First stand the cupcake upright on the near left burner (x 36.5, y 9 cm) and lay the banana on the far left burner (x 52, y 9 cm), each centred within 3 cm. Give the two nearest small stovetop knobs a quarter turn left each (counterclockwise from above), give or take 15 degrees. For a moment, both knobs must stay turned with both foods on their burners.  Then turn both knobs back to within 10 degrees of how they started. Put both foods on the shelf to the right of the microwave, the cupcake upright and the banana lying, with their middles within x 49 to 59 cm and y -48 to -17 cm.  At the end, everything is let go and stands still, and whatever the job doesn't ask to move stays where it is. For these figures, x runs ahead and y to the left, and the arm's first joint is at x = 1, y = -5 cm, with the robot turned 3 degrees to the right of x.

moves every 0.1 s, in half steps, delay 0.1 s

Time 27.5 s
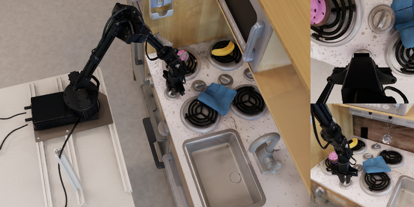C560 R514784423501600499436501577010

R504506495500400500490
R502506494500402500490
R501506493500400500490
R503506492500414500490
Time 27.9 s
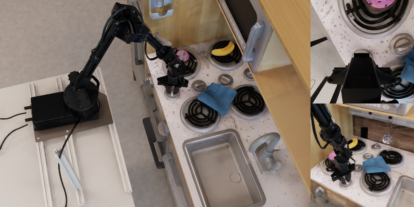C560 R513784423501600500400501510010

R503506492500430500490
R503502492500450500490
R505500494500468500490
R505494494501484498514
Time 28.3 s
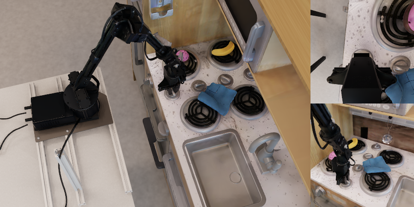C560 R512784422500600500411500455010

R505488494501498498511
R506466492500502500508
R504444498
R506456502501540496500
